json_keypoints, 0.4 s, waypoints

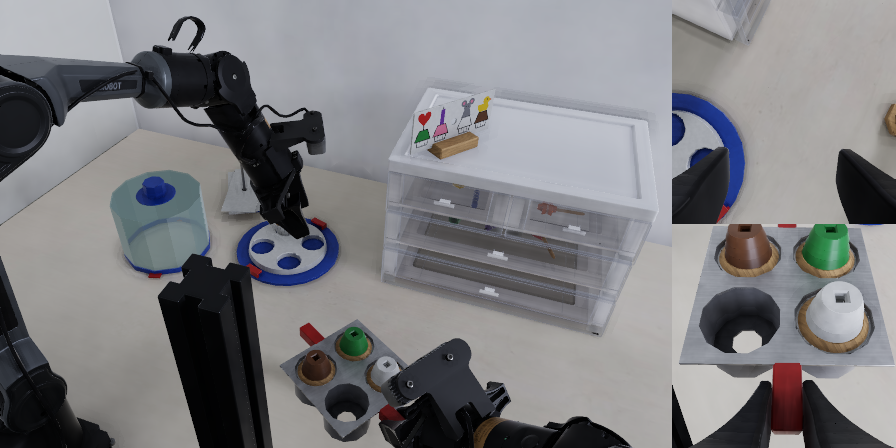R 122 -77 140, 37 66 -65, 87 -50 -1, 15. L 355 141 181, 18 -36 -91, -90 -43 -1, 56. Camera -199 -140 657, 72 30 -62, 38 -93 0
{"right": {"points": [77.5, -156.7, 218.5, 106.9, -68.6, 140.5, 137.2, -86.0, 140.1]}, "left": {"points": [332.4, 183.9, 290.6, 320.4, 124.3, 180.5, 388.8, 156.9, 181.4]}}

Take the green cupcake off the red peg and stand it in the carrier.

{"right": {"points": [77.6, -156.5, 218.6, 113.6, -72.2, 140.5, 130.9, -82.2, 140.3]}, "left": {"points": [200.7, 94.1, 320.8, 179.8, 44.9, 206.7, 250.0, 77.1, 206.1]}}
